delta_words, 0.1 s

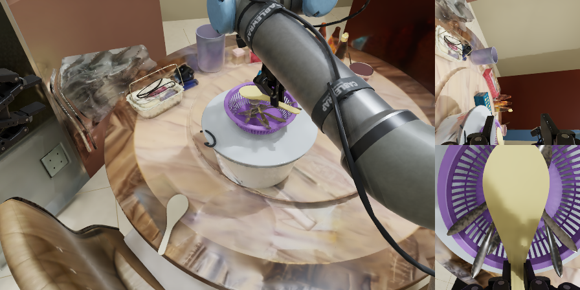R 149 528 637, 13 98 -16, 76 0 65, 15. L -320 365 457, 39 24 89, 20 -96 18, 50. Camera 854, 0 74 68, 100 0 0

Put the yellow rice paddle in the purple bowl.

R left 3 up 1 near 3 tipaway 0 close 15 L tipaway 0 open 1
